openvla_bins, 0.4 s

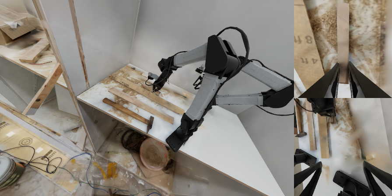R 349 -88 623, -71 49 50, 36 -36 86, 98. L 60 -65 684, -41 58 70, 45 -54 71, 24. Camera 420, 30 -68 -67

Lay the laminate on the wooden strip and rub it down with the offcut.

128 128 128 128 128 128 255 128 128 128 128 128 128 0
